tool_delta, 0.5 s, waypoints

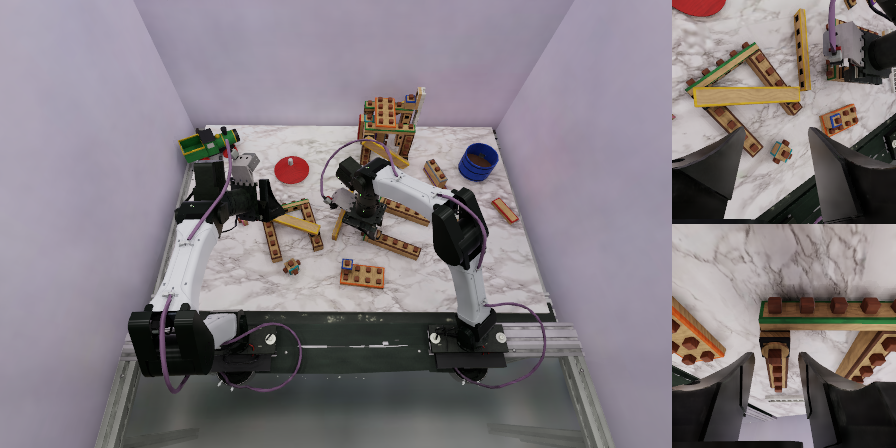R 133 875 469, 0 100 -1, 39 1 92, 48. L -152 740 456, 55 58 60, 84 -41 -36, 66. Camera 939, 2 87 48, 100 -2 0

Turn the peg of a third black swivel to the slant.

R500500500500500500452 L500500500500500500499
